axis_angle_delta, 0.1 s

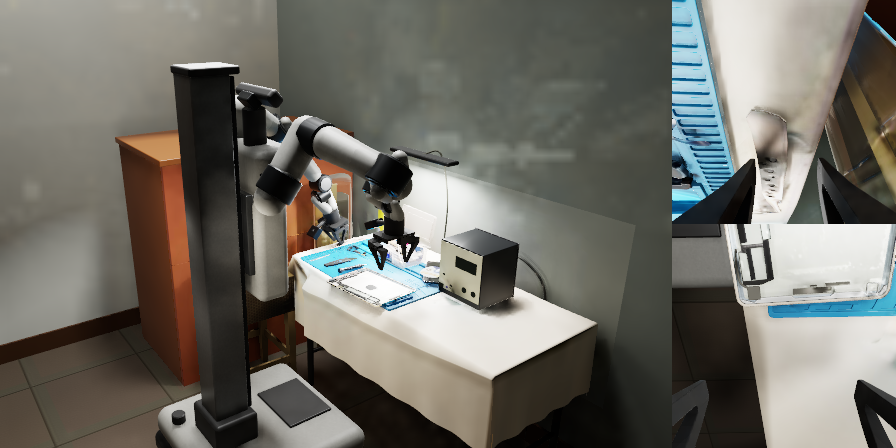R 309 -182 145, 1 -1 -100, 100 0 1, 89. L 476 318 14, 32 6 -95, -10 99 3, 37. Camera -731 -1366 832, 54 77 -34, 81 -58 0

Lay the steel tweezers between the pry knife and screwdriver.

right gripper: 8.9
left position: 0.1 -0.1 -0.3; rotation: -0.73 -0.62 -0.29 0.5; gripper: 3.7
